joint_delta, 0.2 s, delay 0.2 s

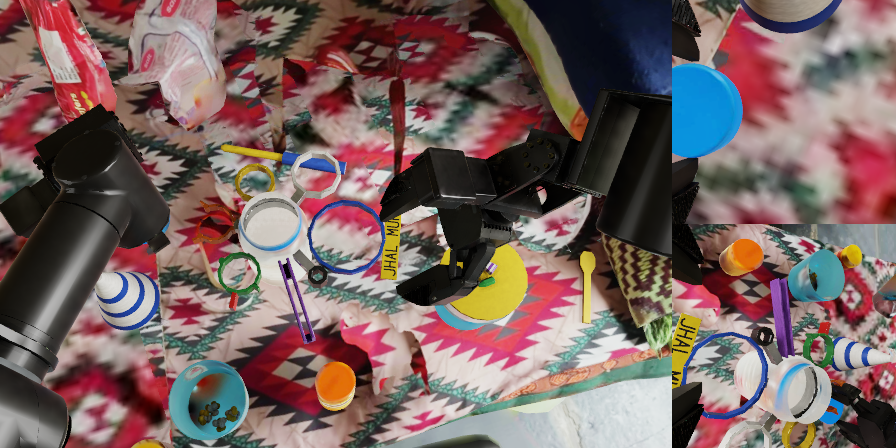R joints -49 -66 61 -127 -37 39 42, 357 -101 170, 3 64 -77, 100 -4 0, 82. L joints -57 15 -62 -49 158 -52 68, 546 215 1, 0 0 -100, 91 42 0, 82. Camera 158 6 865, 34 -8 -94, -23 -97 0

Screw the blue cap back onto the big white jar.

R502496498496499499499499 L500500500500500500500496
